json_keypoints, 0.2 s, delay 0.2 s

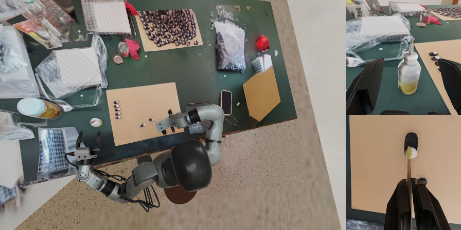R 187 -46 41, -1 -1 -100, 97 23 -1, 4. L 191 341 120, 97 -20 -14, -20 -98 2, 61. Camera 176 168 847, 5 -29 -95, -17 -95 28
{"right": {"points": [187.7, -44.8, 161.0, 175.0, -48.4, 41.1, 198.1, -42.9, 40.9]}, "left": {"points": [74.7, 365.4, 136.3, 182.9, 301.4, 120.2, 199.3, 381.2, 118.9]}}

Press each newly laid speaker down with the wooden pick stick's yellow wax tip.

{"right": {"points": [187.6, -45.2, 170.3, 177.5, -48.2, 50.3, 196.9, -43.5, 50.2]}, "left": {"points": [74.9, 365.4, 136.4, 183.0, 301.2, 120.2, 199.5, 381.1, 119.0]}}
